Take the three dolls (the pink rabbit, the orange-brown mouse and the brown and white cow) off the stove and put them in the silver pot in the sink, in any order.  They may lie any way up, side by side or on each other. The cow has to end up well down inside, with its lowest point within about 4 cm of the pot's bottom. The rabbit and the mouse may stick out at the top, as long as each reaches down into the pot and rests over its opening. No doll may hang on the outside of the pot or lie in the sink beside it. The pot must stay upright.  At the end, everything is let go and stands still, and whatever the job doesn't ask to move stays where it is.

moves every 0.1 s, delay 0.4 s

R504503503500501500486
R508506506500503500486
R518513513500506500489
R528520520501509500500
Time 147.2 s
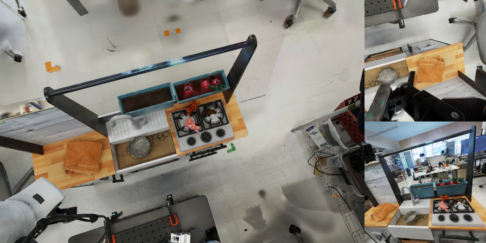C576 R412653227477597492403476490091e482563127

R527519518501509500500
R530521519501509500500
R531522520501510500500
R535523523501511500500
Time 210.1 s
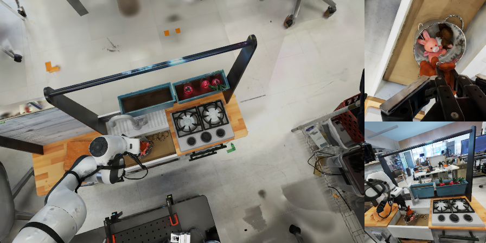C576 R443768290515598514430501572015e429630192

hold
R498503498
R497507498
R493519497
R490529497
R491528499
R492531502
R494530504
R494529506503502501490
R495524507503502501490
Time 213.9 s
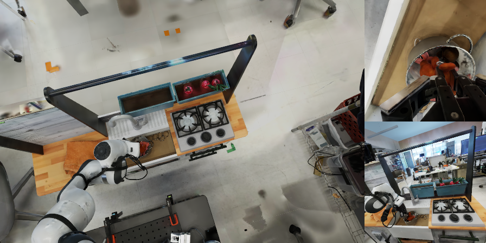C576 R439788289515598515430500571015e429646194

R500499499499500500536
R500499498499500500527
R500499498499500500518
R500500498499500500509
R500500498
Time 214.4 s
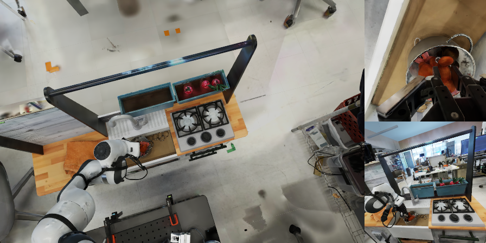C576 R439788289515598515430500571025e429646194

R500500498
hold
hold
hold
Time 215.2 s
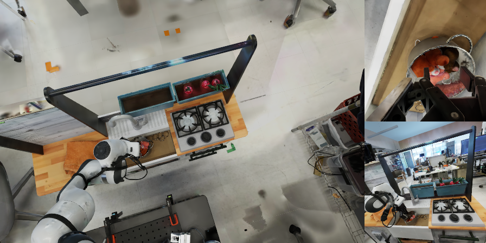C576 R438787288515598514430501571052e430645194

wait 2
R501494500
R501488500
R501471498
R502455497
R503437493
R503424489
R502423484
R502427481
R502444481
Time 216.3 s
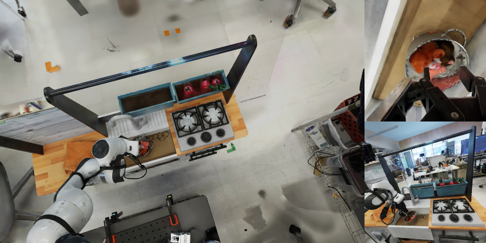C576 R438783290515598515430500572052e430642194

R503460483
R504478487
R504490492
R504496496
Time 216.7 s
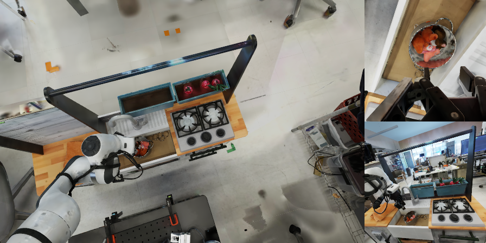C576 R438760289515598514431500573052e428624190

R503498498
R501497500
R500496501501497499500
R500496502
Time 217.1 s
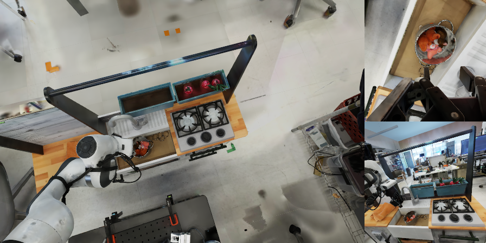C576 R439753286514598513432500573052e429616186

R500497501
hold
hold
hold
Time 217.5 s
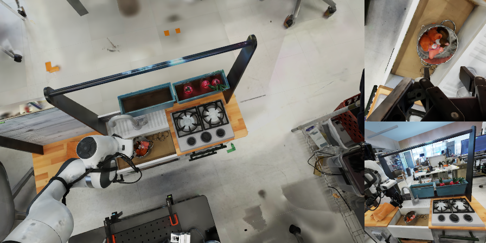C576 R439752286515598513431501572052e428616186

hold
hold
hold
hold
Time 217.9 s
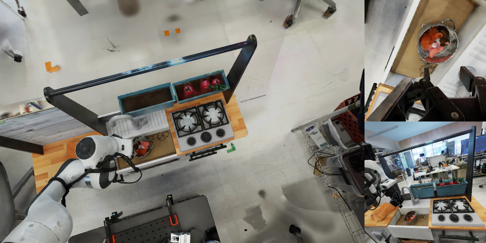C576 R439752286516598513430502571052e428616186

hold
hold
hold
hold
hold
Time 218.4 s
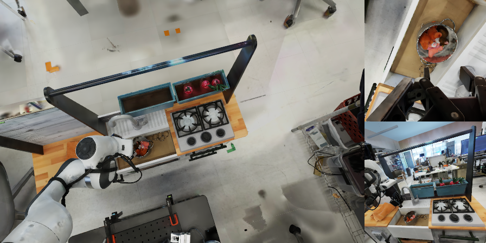C576 R439752286515598514430501571052e428616185

hold
hold
hold
hold
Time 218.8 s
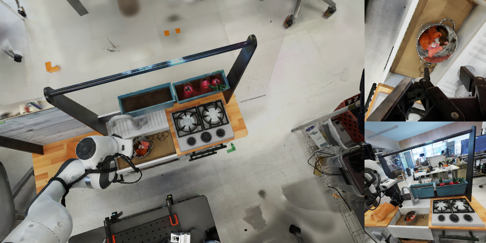C576 R439752286515598514430501571052e428616185

done
